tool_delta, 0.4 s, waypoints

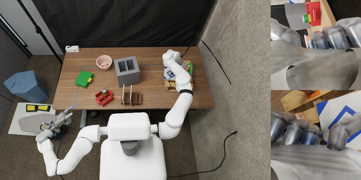R 357 1229 802, -21 90 -38, -95 -29 -15, 92, tips -57 -120 217, -66 -229 218, -19 -163 137, 2 -167 131, 22 -172 125. L -511 1220 439, 96 -7 27, -17 65 74, 90, tips -54 116 214, -58 224 215, -11 152 136, 10 155 132, 31 158 127. Camera 1350, -1 89 46, 100 1 0

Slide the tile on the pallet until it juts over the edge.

R493528506499501499502t500499500i501501500r500500500 L501500501500500500502t500500500i500499500
